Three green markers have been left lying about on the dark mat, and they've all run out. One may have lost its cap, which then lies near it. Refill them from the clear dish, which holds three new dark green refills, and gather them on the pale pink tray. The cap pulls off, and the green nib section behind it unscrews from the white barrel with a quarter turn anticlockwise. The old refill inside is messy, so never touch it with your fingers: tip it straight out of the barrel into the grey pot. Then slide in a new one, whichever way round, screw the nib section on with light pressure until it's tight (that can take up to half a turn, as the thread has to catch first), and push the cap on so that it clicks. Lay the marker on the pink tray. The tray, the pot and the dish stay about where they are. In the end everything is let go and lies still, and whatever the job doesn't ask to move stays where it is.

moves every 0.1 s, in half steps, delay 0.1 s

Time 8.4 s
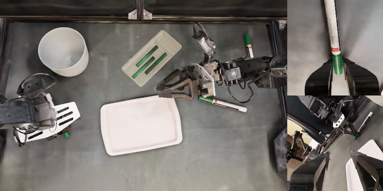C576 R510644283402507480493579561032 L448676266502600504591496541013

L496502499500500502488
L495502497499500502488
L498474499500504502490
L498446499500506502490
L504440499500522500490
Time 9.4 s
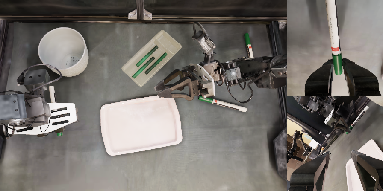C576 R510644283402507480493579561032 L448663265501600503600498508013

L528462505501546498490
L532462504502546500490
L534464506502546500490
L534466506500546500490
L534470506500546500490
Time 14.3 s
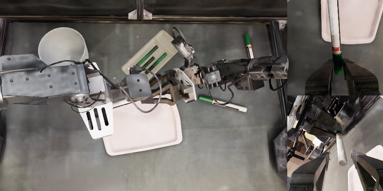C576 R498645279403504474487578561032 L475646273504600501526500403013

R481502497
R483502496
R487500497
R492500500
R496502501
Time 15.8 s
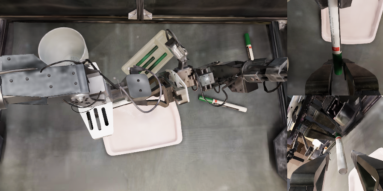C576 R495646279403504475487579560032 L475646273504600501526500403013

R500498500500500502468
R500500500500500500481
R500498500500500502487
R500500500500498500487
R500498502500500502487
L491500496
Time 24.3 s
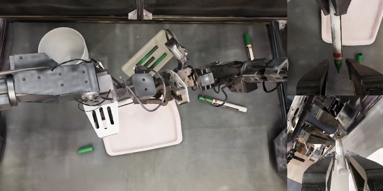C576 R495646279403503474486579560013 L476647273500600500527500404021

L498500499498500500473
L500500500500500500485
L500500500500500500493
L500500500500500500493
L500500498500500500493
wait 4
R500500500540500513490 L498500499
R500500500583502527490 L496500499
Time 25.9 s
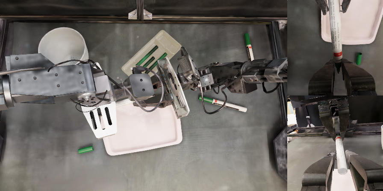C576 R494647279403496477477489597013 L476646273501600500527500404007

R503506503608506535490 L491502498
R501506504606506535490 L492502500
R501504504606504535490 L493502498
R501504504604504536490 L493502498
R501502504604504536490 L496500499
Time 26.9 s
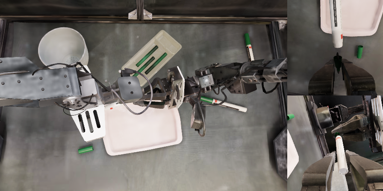C576 R494647281405488471505403522013 L467647269500600500528500404007

R497502505 L484534438500504498493
R478498528498518499490 L500542428
R456496548498534499490 L507544428
R443494560500544498490 L509548430
R438492557500544498490 L512552431502502500493
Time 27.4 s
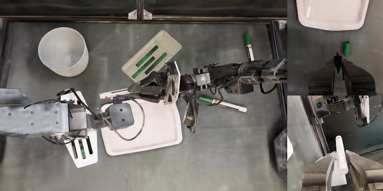C576 R488647290401489491509403522013 L467654255503600500527499404007

R439490559500546498490 L509556430
R439490561500546498490 L509556430
R439492559500546498490 L508558432500504502493
R439490561498548499490 L508560432
R439488561498548499490 L504566443
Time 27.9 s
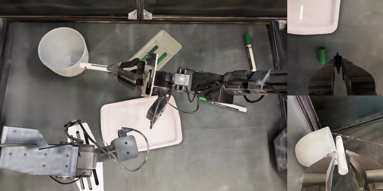C576 R477645303403490523514403518013 L470663241505600500527499404007

R440490558498546499490 L503570454500504502493
R457490535498528500490 L499552473
R477492514498512500490 L499546486
R490492502 L497544495
R495490495 L495544497
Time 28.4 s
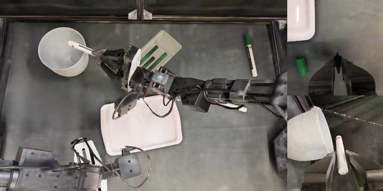C576 R470645312410492543516403516013 L471673235505600500526498403007

R494490493 L495538497
R494488493 L495528497
R494488493 L494520500
R497494495 L493516498503500503519
R497492497 L493514498503500503519
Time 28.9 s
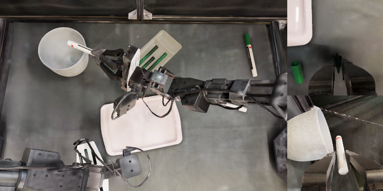C576 R470645311410492542516403516013 L471675235505600500526499404017

R497494497 L494514500501502504515
R500496498 L494514500
R500496500 L496510501
R500496500 L496508501
R500496500 L498508500
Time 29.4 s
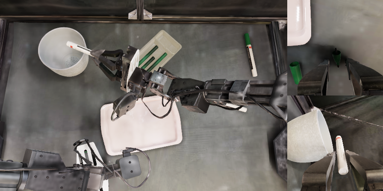C576 R470645311410492542516403516013 L470676235504600500526499403025

R500496500 L498494500
R500496500 L498482500
R500496500 L498474500
R500496502 L504474499
R500496502 L512470499
L512470497
L514466499
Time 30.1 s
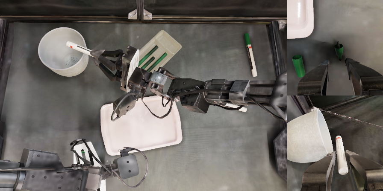C576 R470645311410492542516403516013 L468673235501600501526500403025

L516466498
L518466498
L518468498
L517474496499500494500
L516480498
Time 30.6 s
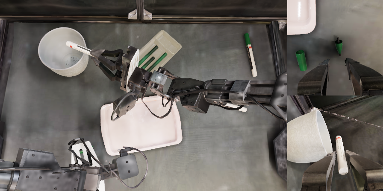C576 R470644311410492542516403516013 L468670235501600501526500403025

L516482498500500494500
L516482498500502494500
L516484498500502494500
L516484496499500494500
L512488497
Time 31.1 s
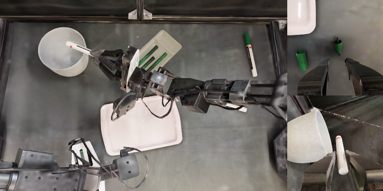C576 R470644311410492542516403516013 L469669235502600501526500403025

L508492498
L504496499
hold
hold
hold
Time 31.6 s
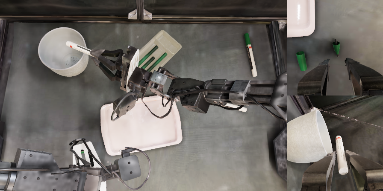C576 R470644311410492542516403516013 L470668234503600500526499403025

hold
R496494501493500487490
R492488500487500474490
R491484504483500465490
R490482502482500461490
R490486502481500459490
R490486502482500461490
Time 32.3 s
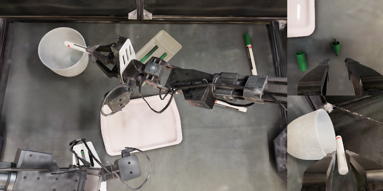C576 R468641311411522541490405528013 L470668234503600500526499403025

R491486504482500461490
R491482504484500461490
R493484504483500459490
R492482502484500461490
R492484502482500461490
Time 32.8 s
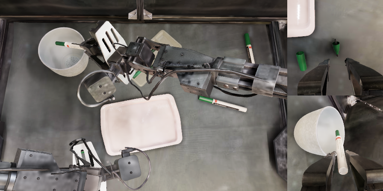C576 R467637312421549537465414538013 L470668234503600500526499403025

R492492502481500459490
R492502502481500457490
R492504502481500457490
R492504502481500457490
R492502502481500457490
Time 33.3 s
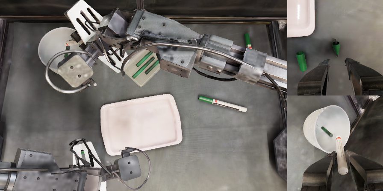C576 R465631312438573529443433548013 L470668234503600500526499403025

R496510501488500470490
R500516498494498485490
R500516500497500495490
R500516498
R500518498
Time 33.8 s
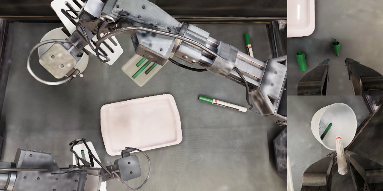C576 R465630312447581525436442551013 L470668234503600500526499403025

R499518496
R500514498
R500510500
R500506498
hold
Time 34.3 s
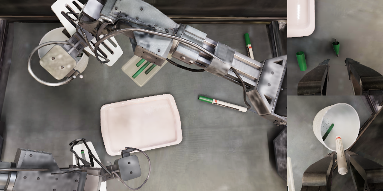C576 R465633312448582524436444552013 L470668234503600500526499403025

hold
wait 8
R500472502510500506490
R498440500520500514490
R500410498528500520490
R498392492531498523490
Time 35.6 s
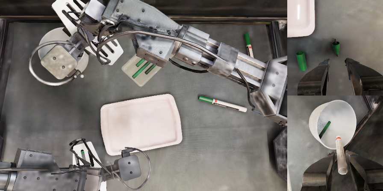C576 R465627314444577532439436547013 L470668234503600500526499403025

R509396485531496523490
R517404479528496522490
R535426468529492524490
R551442456529486524490
R559464446526482522490
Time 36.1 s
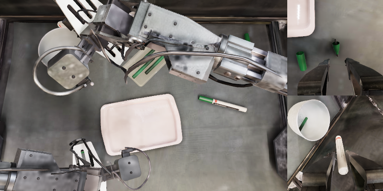C576 R471610309430557544451418528013 L470668234503600500526499403025

R564480445524480521490
R564492443522478521490
R564496443522476521490
R564496443520476522490
R563500441518476520490
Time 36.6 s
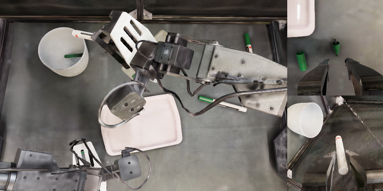C576 R483608300417539541461408508013 L470668234503600500526499403025

R563502441515476519490 L502472508500498498492
R563504441513474517490 L504442516499496496492
R542506463507484511490 L506448515499496496495
R541520467507484511490 L507444521499494496500
R549534467505480511490 L508436523499494496500
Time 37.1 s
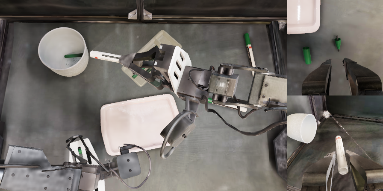C576 R495607288407522528475403493013 L471659237505600500527499404018

R537530476504486507490 L506450517
R526546481500484506490 L507444519497494497500
R520572481496478507490 L507436521497494497500
R514560490495484505490 L507448519498494499500
R507572496491482504490 L508448525500492498500
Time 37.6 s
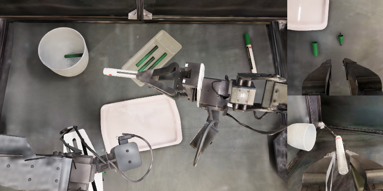C576 R500613284402513516485402490013 L472647240507600499530497405018

R501586496487478507490 L512440530499492496500
R501602498480474509490 L519440551499486494500
R504604499474472511490 L523448566499482494500
R503600497470472512490 L526470580499478496500
R505596495466472513490 L529484583497478497500
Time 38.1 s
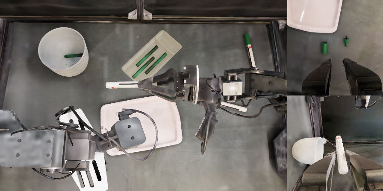C576 R499631284400504495496400501013 L476636252511599499540495408018

R505568495475482508490 L520498557498484499500
R501560498475482508490 L520508557498484499500
R497566497472478511490 L524510564500484498500
R500554498477484508490 L521508550500488498500
R484546496484480508490 L519508559500486498500
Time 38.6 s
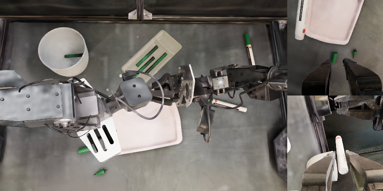C576 R498642283402493481503402517013 L481635264513599500549493413018

R468548487486474512490 L524508564500484498500
R474540488487480507490 L519508551500488498500
R490526492492490502490 L521508559500488498500
R499514494496496499490 L525508566498486499500
R500514494 L521508552498488499500
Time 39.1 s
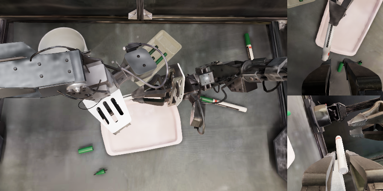C576 R494646282405487472507403521013 L485635274515599501556492417018

R503514495 L517510560500488500500
R502514493 L525506566500488498500
R503510495 L519508551500490498500
R501508496 L519506559500488498500
R501504496 L523508566500488498500
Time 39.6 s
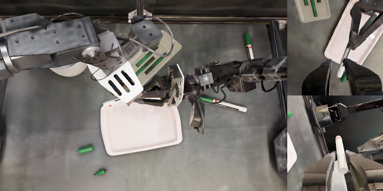C576 R494647282405488472506403522013 L489635286517599502562491422018

R501502496 L517508551500492498500
L517516558500490498500
L522524564499490496500
L523546568499490496500
L521560565501490496500
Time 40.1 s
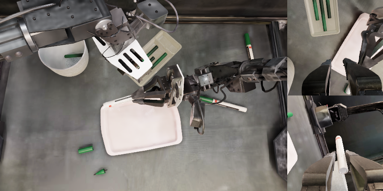C576 R494647282405488471506403523013 L494639299519598503567489426018

L517572551501492496500
L516578539501494496500
L508558525
L501558518500496498500
L498562517
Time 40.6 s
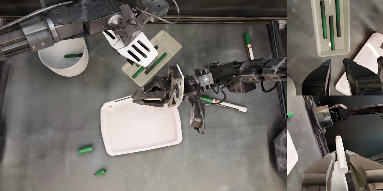C576 R494647282405488471506403523013 L498651307523597506569488429018

L498566517
L495548512
L494540508498496500500
L493538506
L493542504
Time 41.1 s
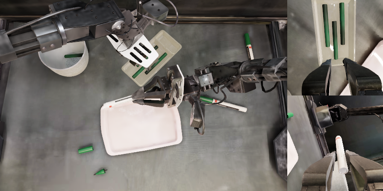C576 R494647282405488471506403523013 L499659309524597506570487430018

L491538504
L491532504
L490532502500498502500
L490532502
L490532502
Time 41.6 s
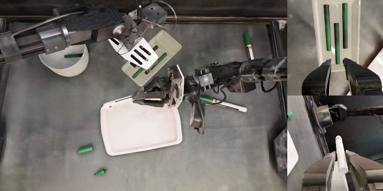C576 R494647282405488471506403523013 L499663310524597507570487430018

L492526500
L492520500
L490516502
L492514500
L492514500
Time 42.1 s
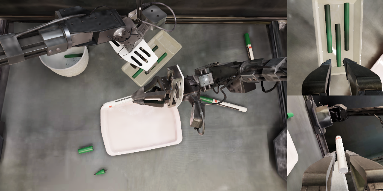C576 R494647282405488471506403523013 L499664310524597507570488430018

L492512500
L492510500
L494508501
L496504501
L498504500
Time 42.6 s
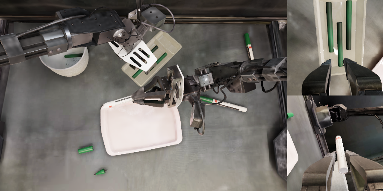C576 R494647282405488471506403523013 L498666310523597507570488430018

hold
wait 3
L500504492505502503500
L500508484508502508500
L504510476513506511500
L508512465514508515500
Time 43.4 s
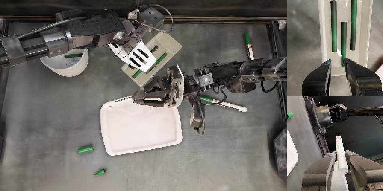C576 R494647282405488471506403523013 L497668309518598512571495430018

L508516475509508510500
L509520487505504505500
L508520498
L509518502
L507512502
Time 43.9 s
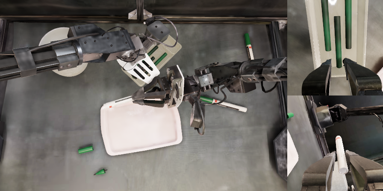C576 R494647281405488471505403523013 L498673307515598514570500428018

L507508502
L509508502
L509506502
L509506504
L509506504
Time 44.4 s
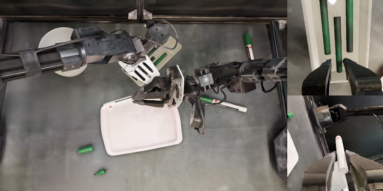C576 R494647281405488471505403523013 L498675307514598514570500428018

L510506506
L509502504
L509502504
L507504502
L507504504
L507504502
L507502502
L507504502
L507502502
L507502502
L507504502
L507502504
L507500504
L510500506
L513500509
